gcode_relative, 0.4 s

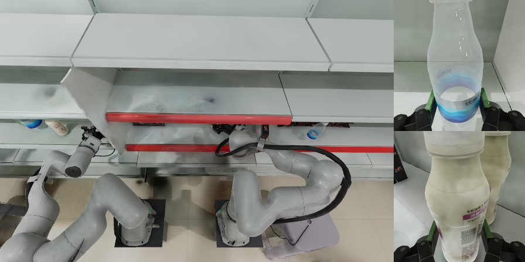R 534 -172 60, 70 65 -30, 68 -74 1, 60. L 454 515 92, 95 0 -30, 1 -100 5, 57. Camera -179 -33 1054, 53 -2 -84, 0 -100 2

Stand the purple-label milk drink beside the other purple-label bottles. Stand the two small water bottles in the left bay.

T1 G91 G1 X0.5 Y1.1 Z-0.1 A0.0 B-0.2 C-0.1 S20.8
T2 G91 G1 X-0.5 Y0.5 Z-12.5 A-0.1 B0.3 C0.2 S17.4
